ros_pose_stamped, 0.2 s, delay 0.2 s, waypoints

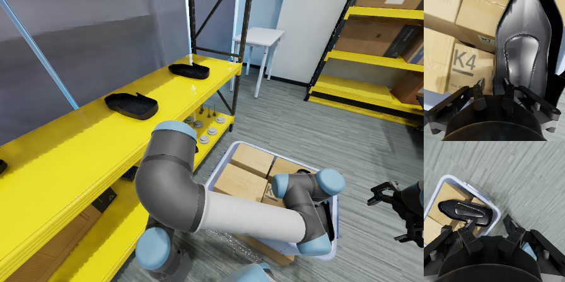R 363 -341 12, 1 1 -100, -81 -59 -1, 85. L 425 -166 -220, 16 5 -99, 30 -95 0, 47. Camera -18 5 487, 62 34 -71, 49 -87 1
right_pose: {position: {x: 0.3628, y: -0.3411, z: 0.0118}, orientation: {x: -0.891, y: 0.455, z: -0.004, w: 0.006}}
right_gripper: {position: 0.0850}
left_pose: {position: {x: 0.4253, y: -0.1659, z: -0.2202}, orientation: {x: -0.985, y: -0.153, z: -0.082, w: 0.014}}
left_gripper: {position: 0.0466}

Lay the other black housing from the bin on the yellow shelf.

right_pose: {position: {x: 0.3636, y: -0.3414, z: 0.0114}, orientation: {x: -0.894, y: 0.448, z: -0.006, w: 0.008}}
left_pose: {position: {x: 0.4271, y: -0.1631, z: -0.2206}, orientation: {x: -0.986, y: -0.148, z: -0.081, w: 0.012}}
left_gripper: {position: 0.0464}
